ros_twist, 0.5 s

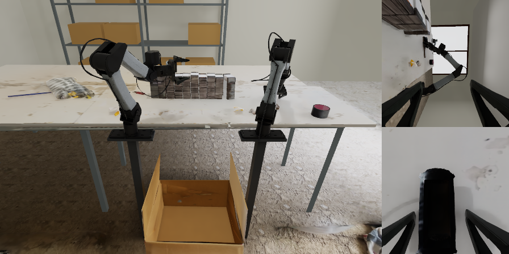R 449 -495 20, 49 -1 -87, -4 -100 -1, 89. L 251 51 249, 32 -95 -2, 2 -1 100, 89. Camera -908 30 560, 87 0 -49, 0 -100 0

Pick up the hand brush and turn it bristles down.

right_twist: {linear: {x: 0.000, y: 0.001, z: -0.001}, angular: {x: 0.00, y: 0.00, z: 0.00}}
right_gripper: {position: 0.088}
left_twist: {linear: {x: 0.000, y: 0.000, z: 0.000}, angular: {x: 0.00, y: 0.00, z: 0.00}}
left_gripper: {position: 0.088}
